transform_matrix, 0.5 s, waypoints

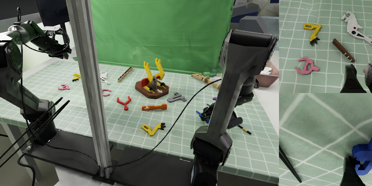R 287 -314 15, 36 35 -86, -71 71 -1, 34. L 276 370 230, 75 8 -66, 10 -99 0, 19. Camera -390 -207 531, 81 25 -54, 29 -96 0
right matrix: -0.608 -0.707 0.361 0.287 -0.612 0.707 0.354 -0.314 -0.506 -0.006 -0.863 0.015; gripper: 0.034
left matrix: 0.654 0.103 0.750 0.276 0.065 -0.995 0.080 0.370 0.754 -0.003 -0.657 0.230; gripper: 0.019

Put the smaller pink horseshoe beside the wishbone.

right gripper: 0.033
left matrix: 0.696 0.229 0.681 0.285 0.238 -0.968 0.083 0.382 0.678 0.104 -0.728 0.213; gripper: 0.075
